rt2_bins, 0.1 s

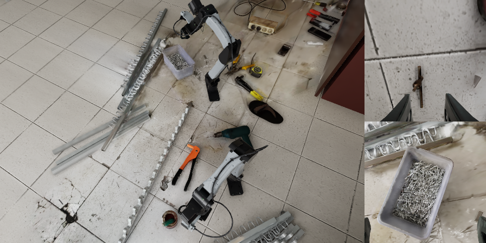R 152 -515 318, 40 -40 -82, -71 -71 -1, 97. L 227 491 83, 4 4 -100, 76 -65 0, 31. Camera 325 724 1282, -6 -53 -85, -99 11 0

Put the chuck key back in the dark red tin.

0 128 128 128 128 128 128 0 128 128 128 128 128 128 177
